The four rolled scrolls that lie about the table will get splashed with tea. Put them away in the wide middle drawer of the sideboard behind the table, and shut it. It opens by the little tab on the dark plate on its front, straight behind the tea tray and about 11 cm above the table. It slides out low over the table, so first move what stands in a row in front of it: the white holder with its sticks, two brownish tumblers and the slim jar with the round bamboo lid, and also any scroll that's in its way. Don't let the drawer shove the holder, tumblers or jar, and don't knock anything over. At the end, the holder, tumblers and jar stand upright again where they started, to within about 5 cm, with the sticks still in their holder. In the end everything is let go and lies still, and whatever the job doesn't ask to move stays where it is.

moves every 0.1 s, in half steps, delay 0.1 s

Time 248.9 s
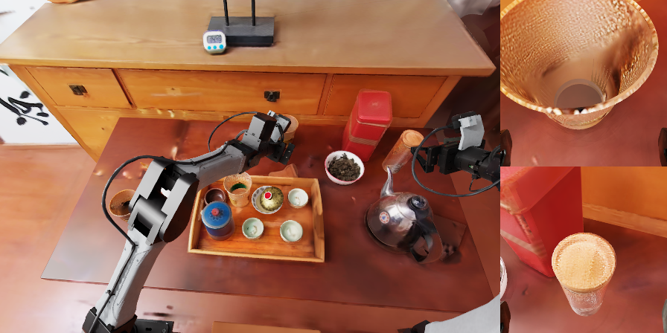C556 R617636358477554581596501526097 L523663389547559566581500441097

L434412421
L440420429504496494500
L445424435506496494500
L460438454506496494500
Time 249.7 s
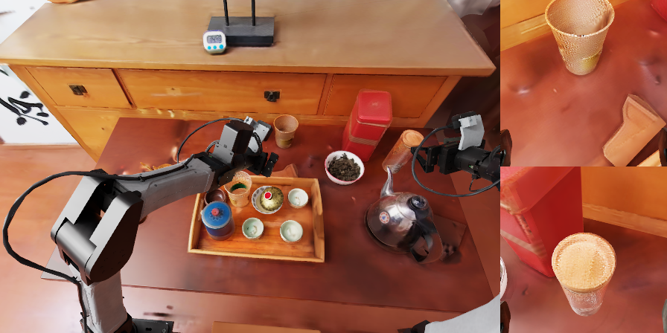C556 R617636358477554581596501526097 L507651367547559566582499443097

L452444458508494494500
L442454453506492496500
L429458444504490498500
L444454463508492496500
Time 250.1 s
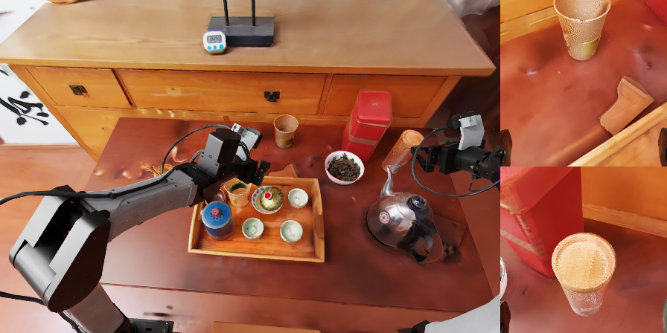C556 R617636358477554581596501526097 L501647358547558566582498443097

L440458465508492496500
L430468460504490498500
L415470452504488498500
L432466467506490498500
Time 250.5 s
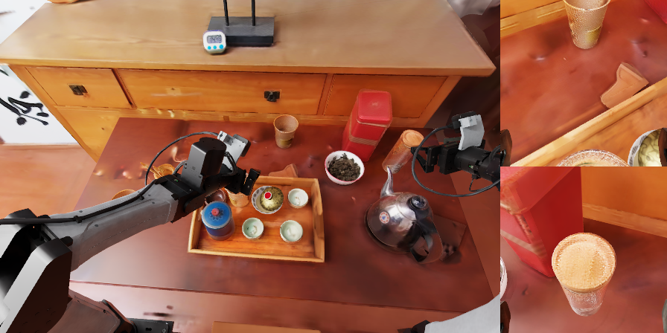C556 R617636358477554581596501526097 L493644350546558567583497445097

L430470468506490498500
L424482464502490500500
L410484455502490500500
L432478467504492498500
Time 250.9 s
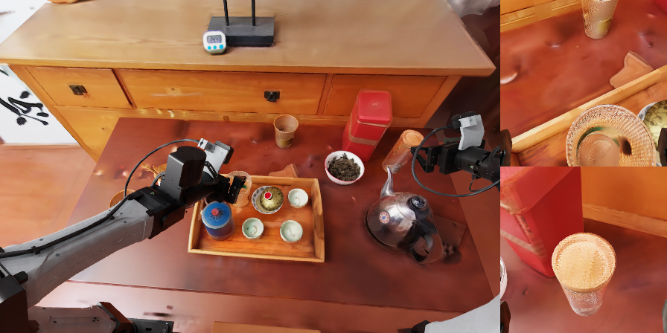C556 R617636358477554581596501526097 L483641344544557569586497448097

L434480467504494498500
L430492462502496500500
L416496454502496500500
L438490467
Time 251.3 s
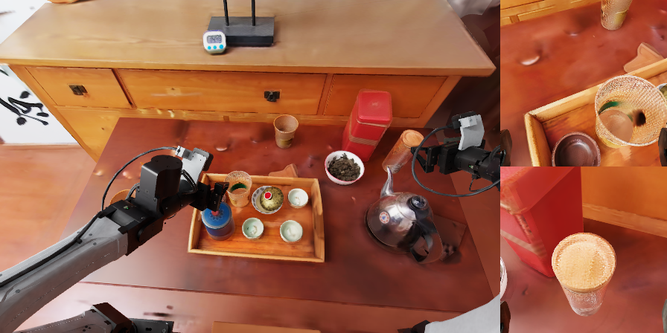C556 R617636358477554581596501526097 L472640338540557571588496453097

L440492467506500500500
L432500463504500502500
L418504456502498502500
L442496469
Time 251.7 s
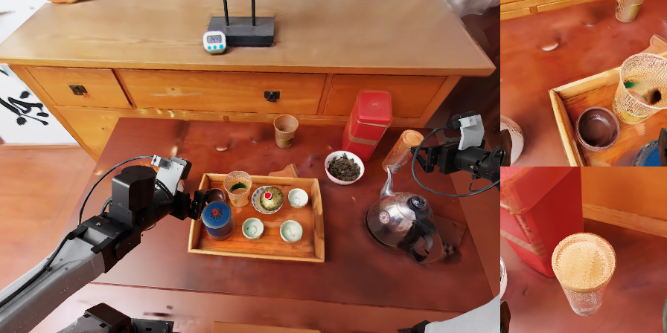C556 R617636358477554581596501526097 L461640333538557573590496456097

L444498471504504502500
L436508467504504502500
L422510462504502502500
L450504469506506502500
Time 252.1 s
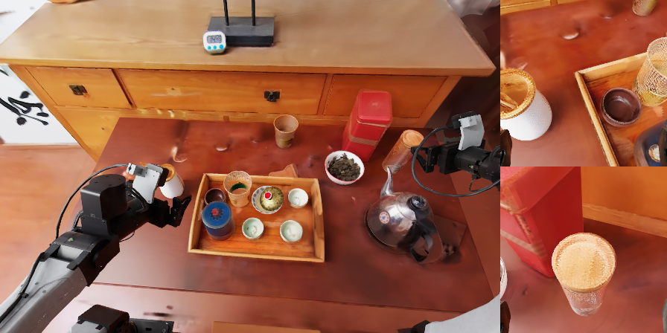C556 R617636358477554581596501526097 L451640330536557574591496460097

L453504472506508502500
L444510469504508502500
L428512466504506504500
L459504474506510504500
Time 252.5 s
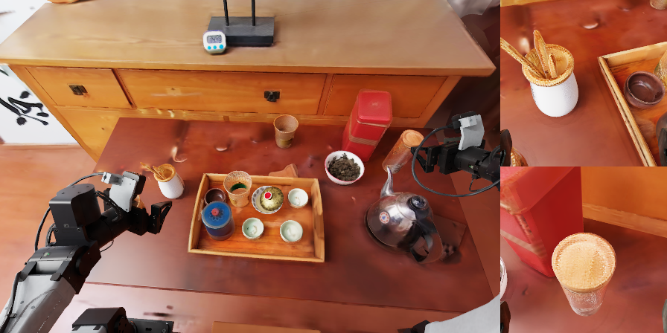C556 R617636358477554581596501526097 L437641325532557576593495464097

L461504476508512504500
L451508473508510502500
L436510469508508502500
L447510473508512504500
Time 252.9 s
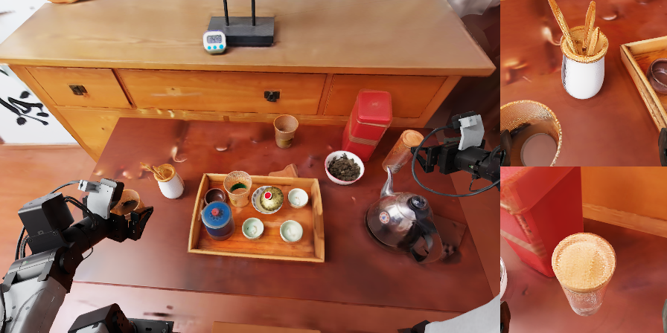C556 R617636358477554581596501526097 L427642323530557577594496466097

L459504478510514503500
L467498484512514505500
L473488489514514505500
L478480495516512507500
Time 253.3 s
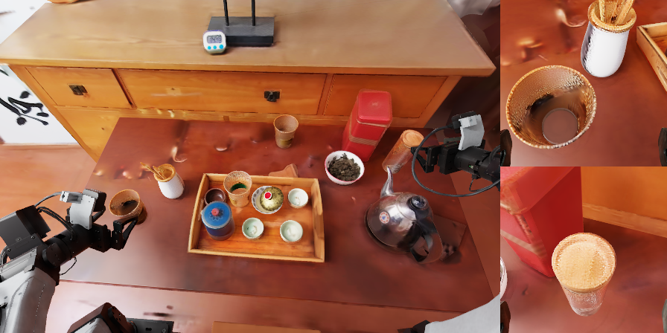C556 R617636358477554581596501526097 L416647318530558575594493467097

L486474501516510507500
L486472501514508507500
L486474501512506505500
L482476501512504505500
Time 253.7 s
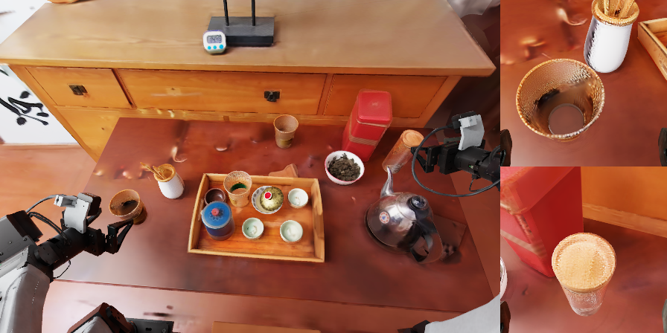C556 R617636358477554581596501526097 L414648317532557576594494465097

L480476501512504507500
L480476499512504505500
L482476501512504505500
L488476503512504505500
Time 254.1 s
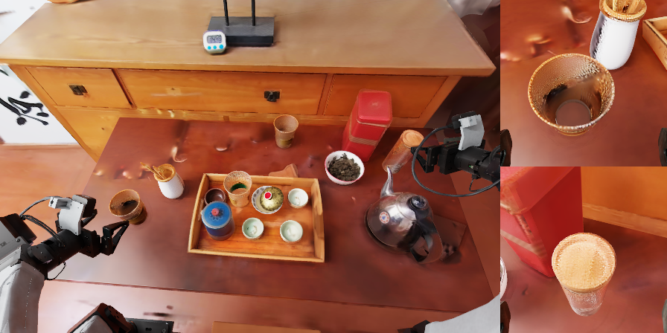C556 R617636358477554581596501526097 L411648317531557576594494466097

L492474504512506505500
L494474504510504505500
L494474502510504505500
L496476502510502505500
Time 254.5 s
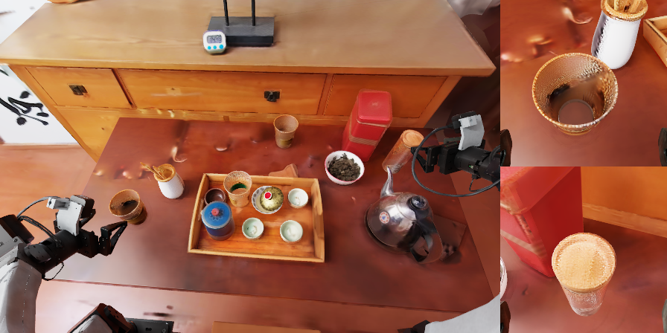C556 R617636358477554581596501526097 L410648317532556576593495464097

L494476504510502505500
L494476504510502505500
L494476504510502503500
L494476504510502505500
L494476504510502505500
L494476504510502505500
L494476504510502505500
L494476504510502505500
L496478502510502503500
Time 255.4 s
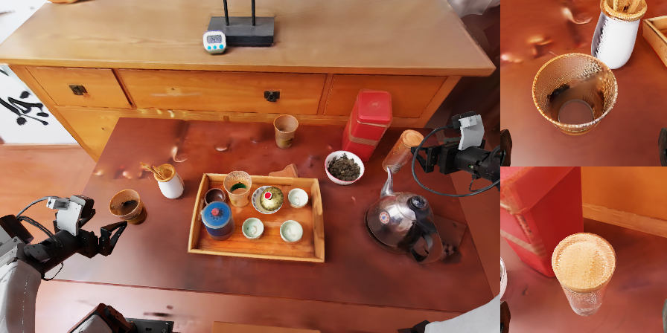C556 R617636358477554581596501526097 L410648317532556576593496464097

L498482502506502504500
L500490500
L500494500
L502496500
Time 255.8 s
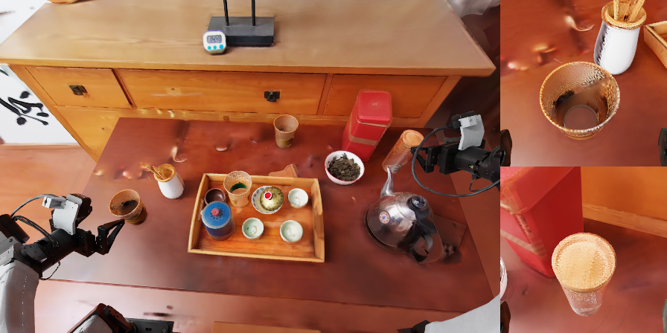C556 R617636358477554581596501526097 L410646317532554578593498463097

hold
hold
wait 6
R497518510498500502500 L498522498
R493536522496500504500 L494546494
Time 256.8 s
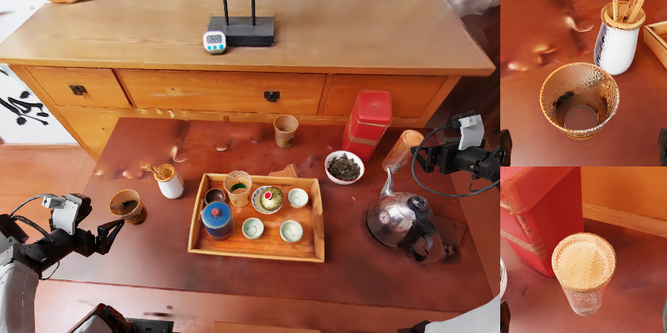C556 R617636358477554581596501526097 L410645317531554578593499463097

R492562532 L498570504
R490590537494502504500 L511592511494500492500
R484598537492502504500 L523582525491500490500
R480600531490502507500 L536572530487498487500
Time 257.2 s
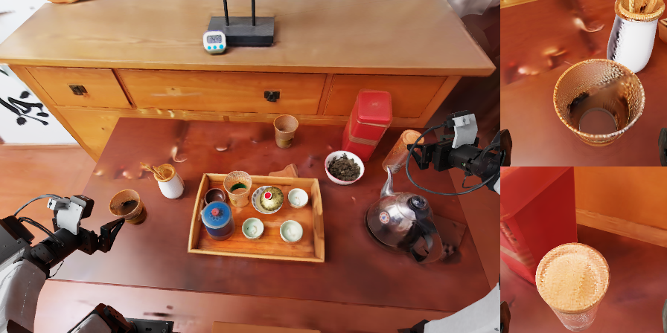C556 R617639362479552583597498526097 L407650320529551581593506463097

R483582517488502507500 L527556515483494487500
R483574515488502507500 L522556509481490485500
R485564519490502507500 L517554511484490491500
R485558517490502507500 L516552505484492491500
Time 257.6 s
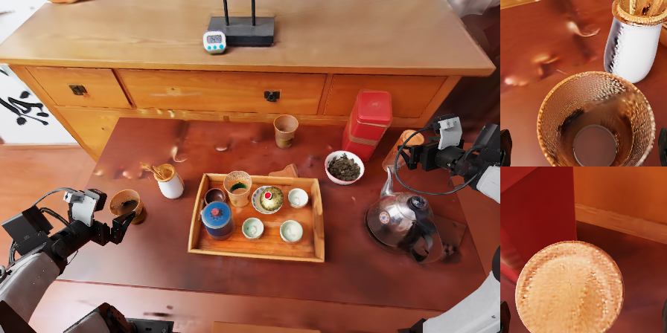C556 R616647368479552583597498526097 L411654327532549581592505460097

R487554517490502507500 L514554501484490491500
R491542520494502504500 L512550501486492493500
R491536520 L512550497484492493500
R493528516 L512548495484492493500
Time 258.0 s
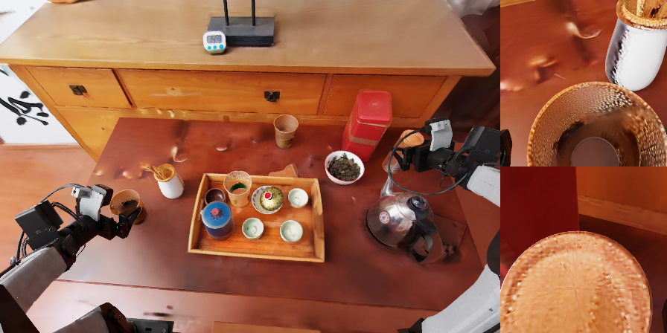C556 R614652370478554582597500525097 L412657331532550580592503461097

R495520512 L512544495488494495500
R497516510 L510544493488494495500
R497518510 L509544488486494495500
R496518508 L507540486486494497500
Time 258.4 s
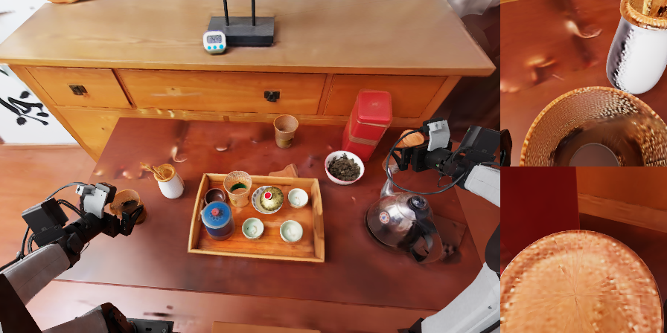C556 R614653370479554581597501525097 L413658333532550580592502461097

R496518508 L507536484488494497500
R496518508 L507536484488494497500
R496518508498500502495 L507536484490496497495
R496518508498500502495 L507534484490496499495
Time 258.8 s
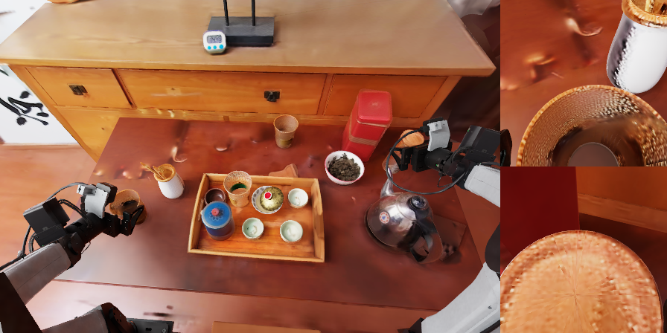C556 R614653370479554581597501525096 L413659333532551580593501462096

R496518508498500502491 L507534484490496497491
R496520508496500502491 L507534484488496497491
R496520508498500502491 L507534484488496497491
R496516506498500502491 L507534484490496497491
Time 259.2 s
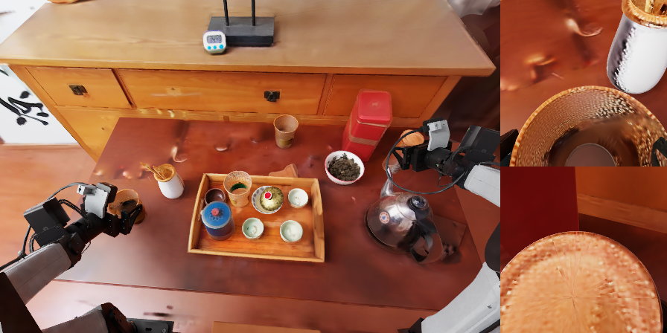C556 R614653371479554581597501525083 L413659333532550580592502462085

R494514506498498502491 L505534484490496497491
R494514504496498502491 L507534484488496497491
R494514504496498502491 L505534484488496497491
R494514504496498502491 L505534484490496499495
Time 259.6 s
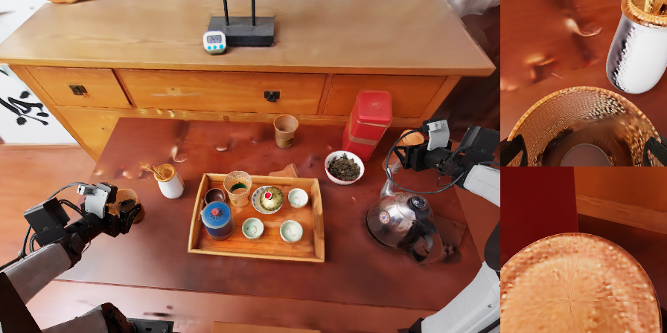C556 R614653371479554582597500525069 L413659333532550580592502462076

R494518502496498502491 L505534484490496499495
R494518502496500502491 L505534484488496497495
R494518502496500502491 L505534484488496497506
R496518502496500502491 L505534484490496499500
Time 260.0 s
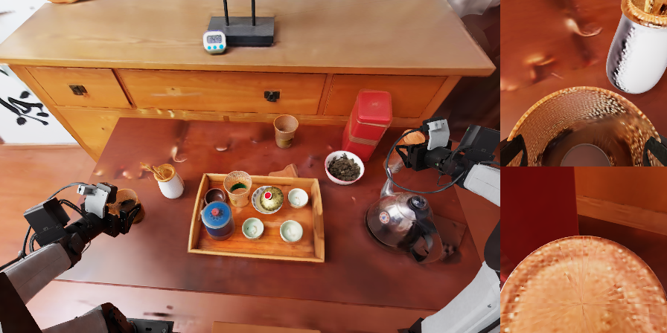C556 R614653371479554582597500525057 L413659333532550580592502462076

R496518502496500502491 L505534484490496499500
R496518502496500502495 L505534484490496497500
R496518502496500502495 L507534484488496497500
R496512502496500502495 L507532484488496497500
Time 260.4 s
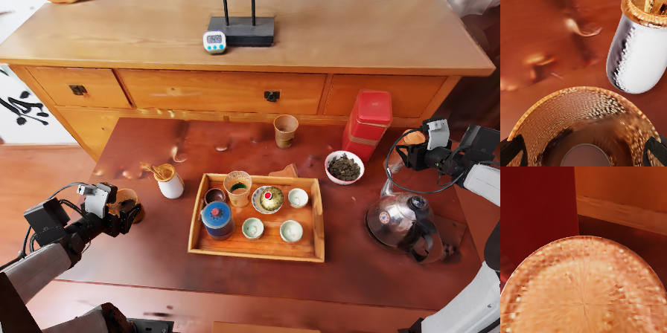C556 R614653371479554582597500525056 L413659333532550580592502462076

R496506502496500502506 L505530484490496499500
R496502500 L505528484490496499500
R496502500 L505528484490496497500
R496502500 L505528484490496499500
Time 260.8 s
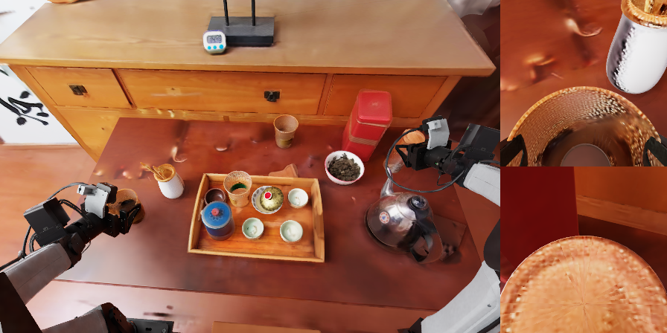C556 R614653371479554581597501525056 L413659333532550580592502462076

R496502500 L505528484490496499500
R496502500 L505528484490496499500
R496502500 L505528484490496499500
R496502500 L505528484490496499500
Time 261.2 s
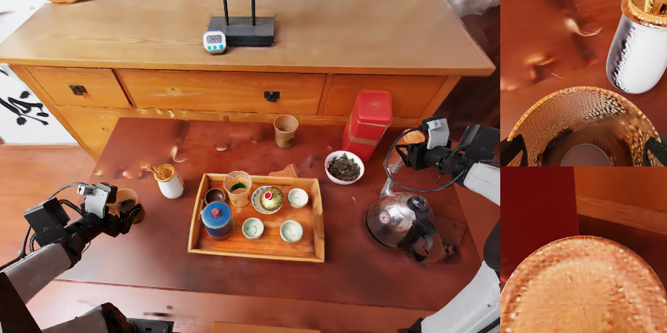C556 R614653372479554581597501525056 L413659333532550580592502462076

R496502500 L505528484490496499500
L505528486490496497500
L505526488490496497500
L505526488490498497500
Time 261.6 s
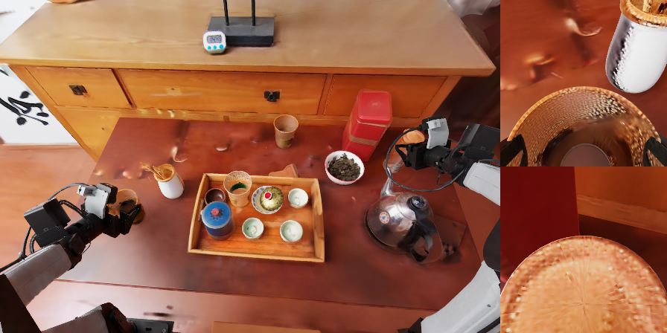C556 R614653372479555581597501525056 L413659333532550580593502462076

L505526488490498497500
R500482498 L507506488490498497500
R500464496 L509488486490498497500
R498434494 L517456487492500498500
R497406490 L522430495
R493366482508504494500 L542400498504504506500
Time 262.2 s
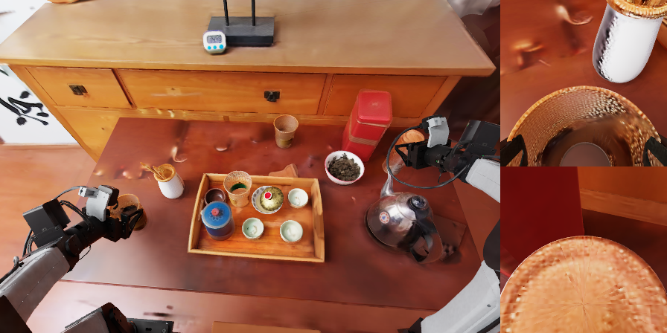C556 R613653370477559577597506525056 L417659328533557575593495463076

R491328480514506491500 L554372505514508509500
R496338492521504487500 L535384518521506511500
R489328487521506487500 L549390520520508509500
R478338471513510489500 L573398510512510505500
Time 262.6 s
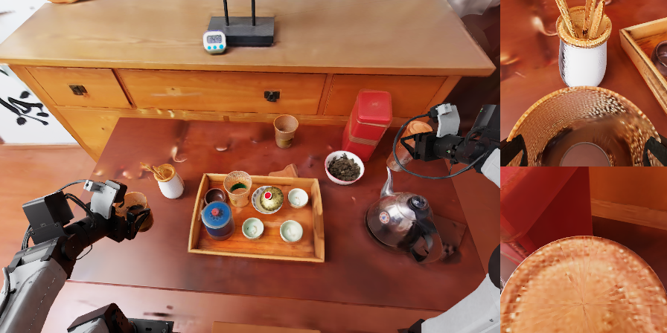C556 R610638367478561576597507523056 L426648324536560572591497458076

R464350468510512491500 L587396514512512503500
R461348478515512489500 L573394526516506503500
R459360480518512491500 L564404533514502503500
R473392483516512493500 L541424528512498501500
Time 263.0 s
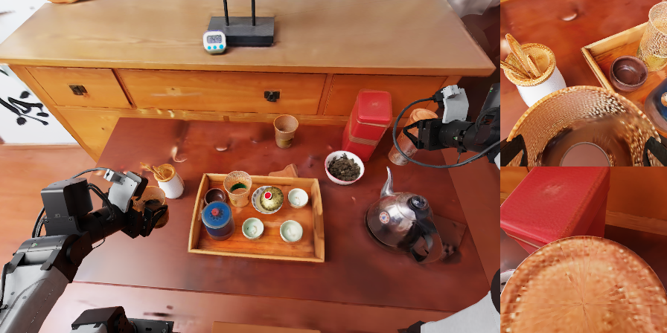C556 R603623363481564575598506519056 L441639323541562567585499448076

R465412488514514495500 L542430540512500499500
R452420492512516495500 L551432551510502499500
R436418493512516495500 L565426559510508499500
R454418492514516495500 L549428554514504499500
